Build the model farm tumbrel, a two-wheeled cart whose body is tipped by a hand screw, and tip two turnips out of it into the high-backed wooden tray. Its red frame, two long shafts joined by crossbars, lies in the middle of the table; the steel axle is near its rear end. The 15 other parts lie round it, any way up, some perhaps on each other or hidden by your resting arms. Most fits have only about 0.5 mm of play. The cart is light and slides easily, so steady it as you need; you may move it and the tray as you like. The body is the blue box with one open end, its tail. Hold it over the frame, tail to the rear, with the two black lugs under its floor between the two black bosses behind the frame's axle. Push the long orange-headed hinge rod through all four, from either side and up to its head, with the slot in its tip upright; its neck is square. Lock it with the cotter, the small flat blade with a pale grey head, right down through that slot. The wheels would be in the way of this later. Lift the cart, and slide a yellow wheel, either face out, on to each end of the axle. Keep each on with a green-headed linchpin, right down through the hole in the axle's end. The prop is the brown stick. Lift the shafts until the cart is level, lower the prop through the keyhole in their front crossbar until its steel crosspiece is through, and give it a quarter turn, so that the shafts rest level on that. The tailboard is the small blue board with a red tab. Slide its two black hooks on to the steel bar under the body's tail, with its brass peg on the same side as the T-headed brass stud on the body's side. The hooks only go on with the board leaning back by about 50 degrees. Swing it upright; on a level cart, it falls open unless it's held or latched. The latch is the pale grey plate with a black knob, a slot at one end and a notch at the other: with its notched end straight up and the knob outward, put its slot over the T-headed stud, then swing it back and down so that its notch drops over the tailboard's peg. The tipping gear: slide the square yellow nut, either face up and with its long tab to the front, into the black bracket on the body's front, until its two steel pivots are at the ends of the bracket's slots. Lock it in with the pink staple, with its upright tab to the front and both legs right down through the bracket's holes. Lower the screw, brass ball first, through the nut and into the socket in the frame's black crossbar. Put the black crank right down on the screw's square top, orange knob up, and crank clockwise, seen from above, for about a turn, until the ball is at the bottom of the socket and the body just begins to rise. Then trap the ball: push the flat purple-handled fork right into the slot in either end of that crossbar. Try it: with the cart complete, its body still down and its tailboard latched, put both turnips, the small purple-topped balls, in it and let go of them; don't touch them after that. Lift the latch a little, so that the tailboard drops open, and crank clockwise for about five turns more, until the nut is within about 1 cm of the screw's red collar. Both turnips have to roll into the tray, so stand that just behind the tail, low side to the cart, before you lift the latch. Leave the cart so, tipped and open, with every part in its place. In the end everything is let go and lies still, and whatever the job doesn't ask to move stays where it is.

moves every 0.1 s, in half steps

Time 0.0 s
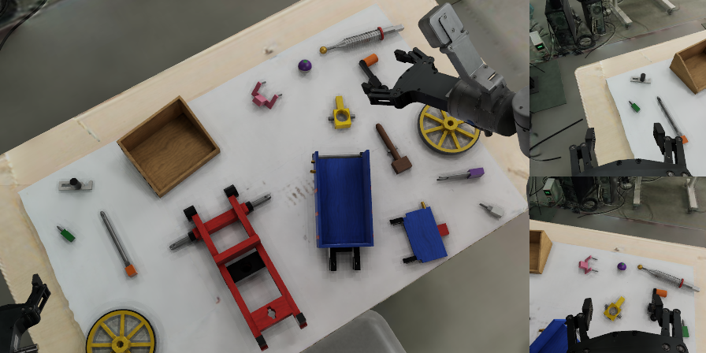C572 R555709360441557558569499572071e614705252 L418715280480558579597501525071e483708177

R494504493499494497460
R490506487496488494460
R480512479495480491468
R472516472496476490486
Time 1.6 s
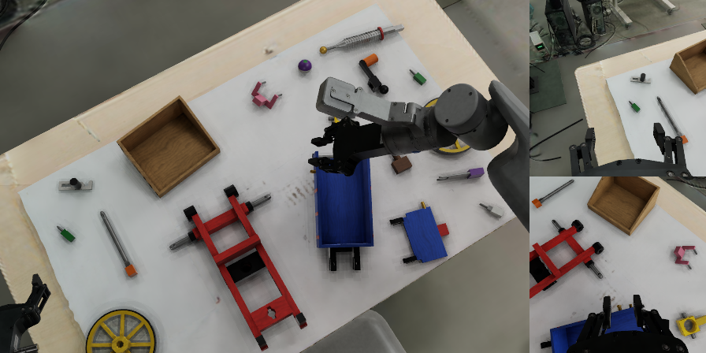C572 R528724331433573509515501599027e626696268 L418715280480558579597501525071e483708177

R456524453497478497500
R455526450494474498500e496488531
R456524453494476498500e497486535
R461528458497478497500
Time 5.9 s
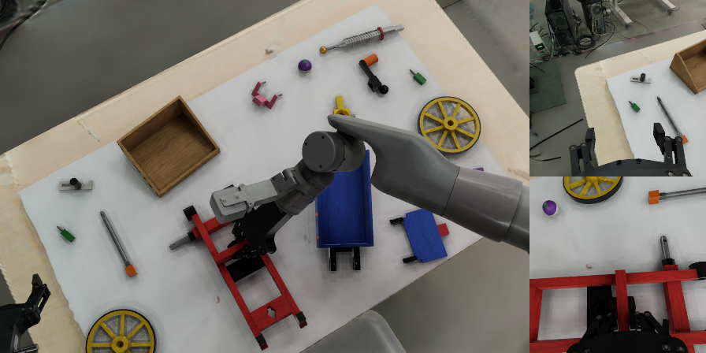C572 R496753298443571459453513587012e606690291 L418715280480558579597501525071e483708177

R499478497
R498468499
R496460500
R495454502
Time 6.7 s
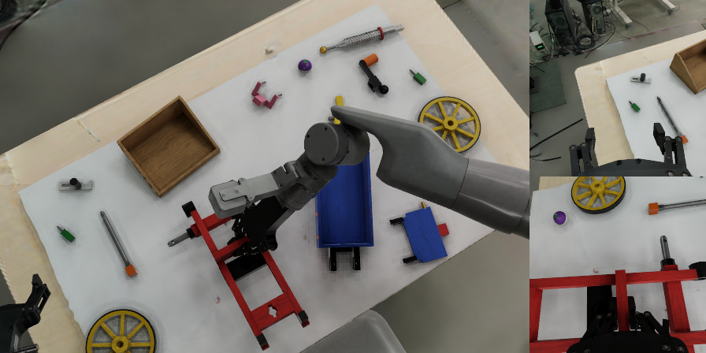C572 R496745298443571459453513587012e608688294 L418715280480558579597501525071e483708177

R496494500
R496494500
R496496499
R496496499
R496496499
R496496499
R496494499
R496494499
R496496499
R496496499
R496496499
R496496499
R496496499
R498496499
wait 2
R504494500500494500490
R509492499501486498490
R520498504503480499490
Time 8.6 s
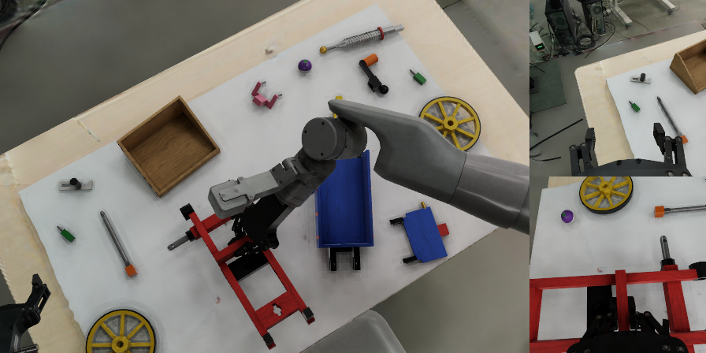C572 R497743297446571455447513584012e607686295 L418715280480558579597501525071e483708177

R527502502503474499490
R531514504501474498490e491472529
R526518506501480498490e492470527
R527520508501484496490
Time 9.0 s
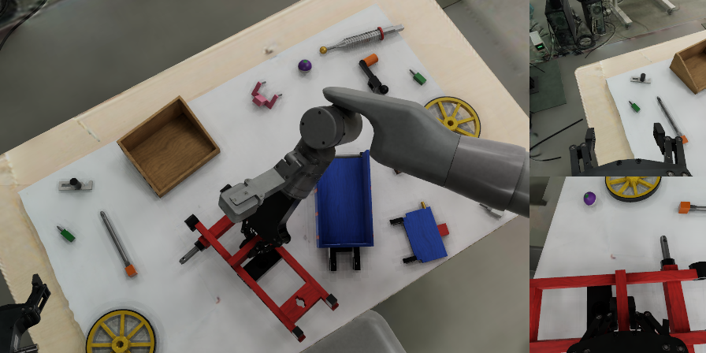C572 R503745297454571446433512573012e605682300 L418715280480558579597501525071e483708177

R519514506501486498490
R510508502500492500490
R506508500500494500490e496480516
R506512500500494500490e493476519
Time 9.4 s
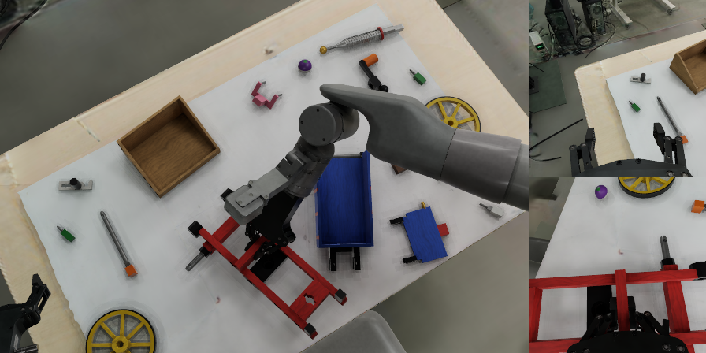C572 R504747296458570443428512568012e603680302 L418715280480558579597501525071e483708177

R512514507503492499490
R511514504501492498490
R508512501501492498490
R504508501e488482515
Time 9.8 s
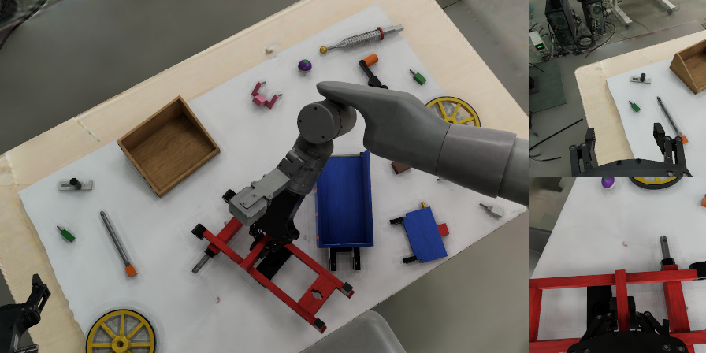C572 R506749297461571441424512564012e601678303 L418715280480558579597501525071e483708177

R502504501e495482513
R506504507
R505504504
R503504503
R503502503
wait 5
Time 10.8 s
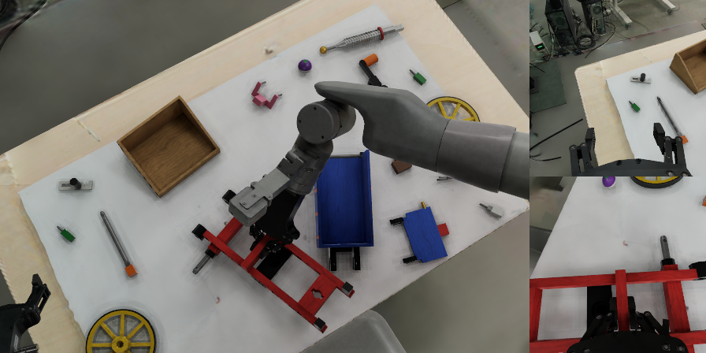C572 R506749297462571441424512564012e601676305 L418715280480558579597501525071e483708177

hold
R500506500
R500510500
R500512500
R499510497e490488509
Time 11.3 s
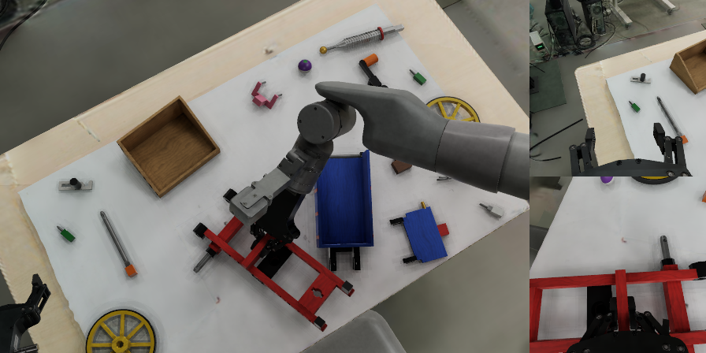C572 R506751297462571441424512564012e600676305 L418715280480558579597501525071e483708177

R500510496e491484512
R501508503
R501506503
hold
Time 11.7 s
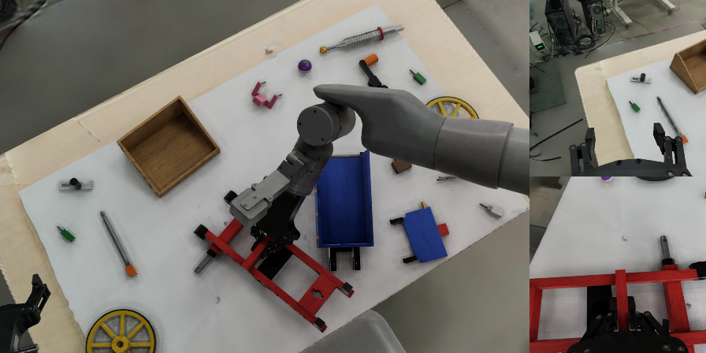C572 R507752298462571441424512564012e600674306 L418715280480558579597501525071e483708177

R499502497
R499504497e490486509
Re492486510
R503502503
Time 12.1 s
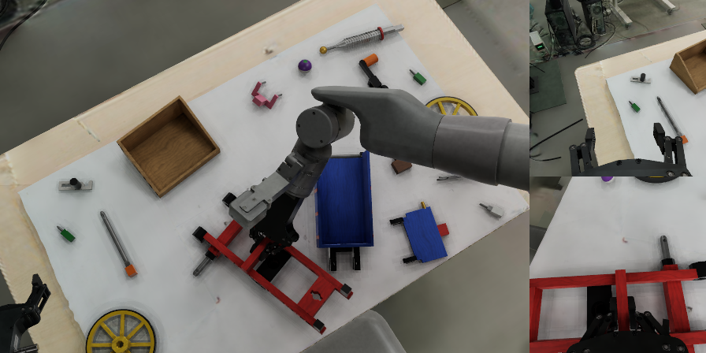C572 R506753297462571441424512564012e599672307 L418715280480558579597501525071e483708177

hold
hold
R501500503498500499514
R501500503498498499508
R500502500500498500506
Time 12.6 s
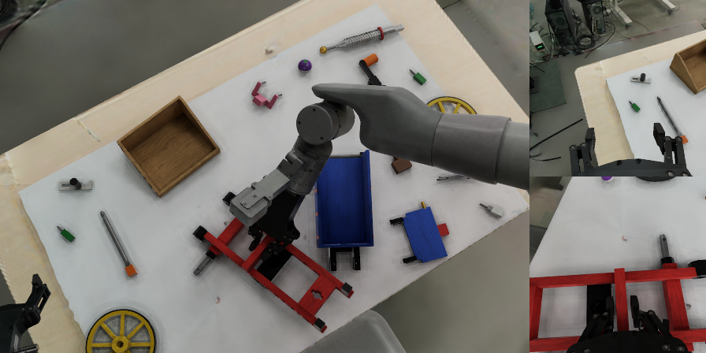C572 R507753298462571440424513564020e599672307 L418715280480558579597501525071e483708177

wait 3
R502498501
R503494503
R507486509
R510480517
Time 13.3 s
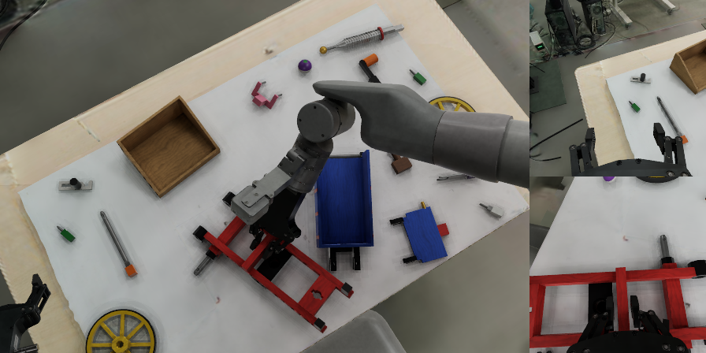C572 R507751299463571440423513563020e599671308 L418715280480558579597501525071e483708177

R514474525
R517470528e513468516
R510480519e507472514
R504496510
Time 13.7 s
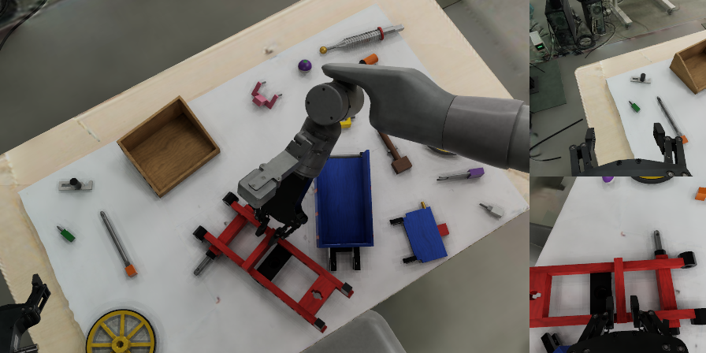C572 R510747303462571440424513563020e601667310 L418715280480558579597501525071e483708177

hold
hold
hold
R502500501506498500500
R504498501514498501500
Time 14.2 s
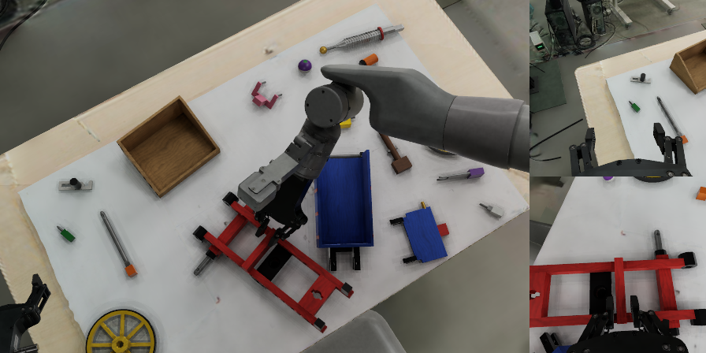C572 R510747303462573443423510563020e602666310 L418715280480558579597501525071e483708177

R509496504521494502500
R514494503526492500500
R516492504530490499500
R518488503534488501500
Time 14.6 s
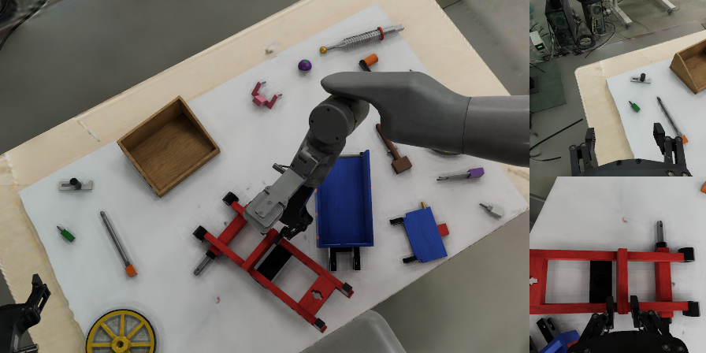C572 R512746304466583457419497559020e607662311 L418715280480558579597501525071e483708177

R520486504535486499500e525464508
R523484503533486498500e521464506
R521484506534486496500
R524484505532486495500
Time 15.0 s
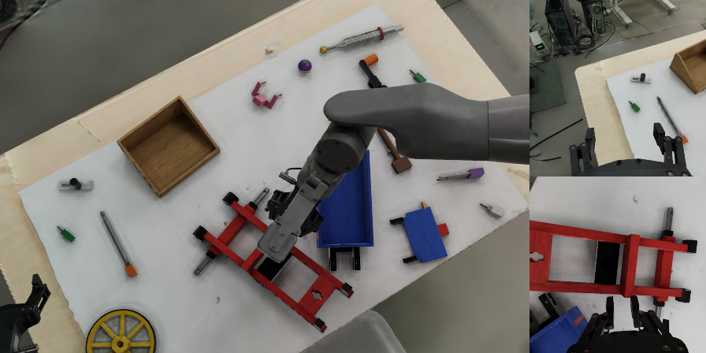C572 R517743305471593476414485548020e611655312 L418715280480558579597501525071e483708177

R523482503532484495500
R526484506533484494500
R526484506532484491500
R526486506532484491500
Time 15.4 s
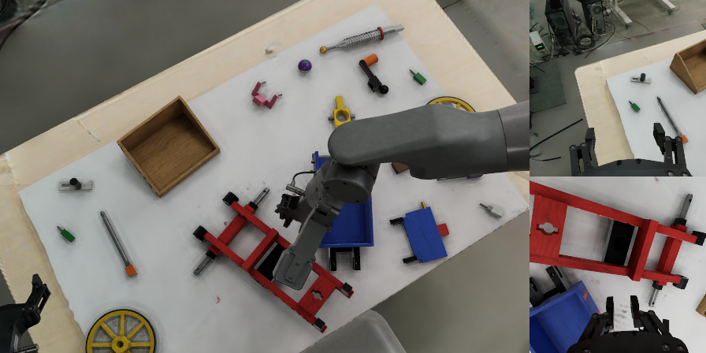C572 R522741307478597497408480533020e613651313 L418715280480558579597501525071e483708177

R524486505532484491500
R525488503530486488500
R522490504529484486500
R520492504529482486500
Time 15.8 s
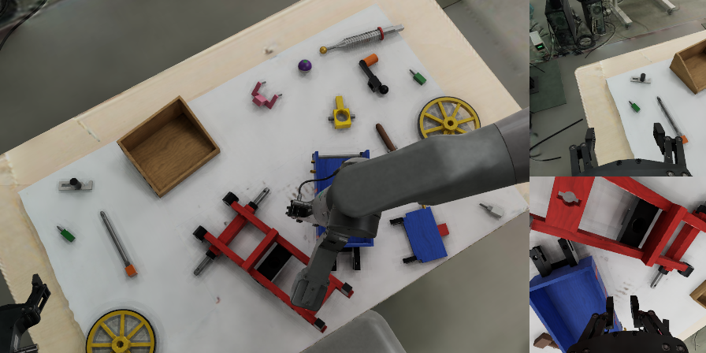C572 R527738309486597517403483518020e610647314 L418715280480558579597501525071e483708177

R519496506529484486500
R516500502527486487500
R509500499516490491500
R509502499513492490500e458466509
